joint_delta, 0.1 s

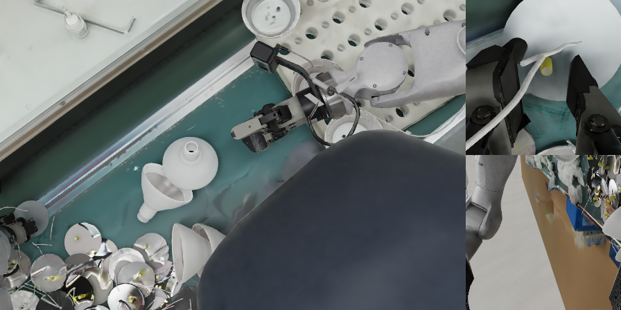R joints -11 -14 -23 -120 55 -20 18, 308 -82 257, 27 94 -20, -3 -21 -98, 93. L joints 47 -47 -40 -65 34 -8 -55, 477 357 19, 24 -10 -97, -35 -94 1, 24. Camera 190 25 1049, 13 -10 -99, -62 -78 0

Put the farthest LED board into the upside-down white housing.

R500500500500500500500501 L498491503515505497506497
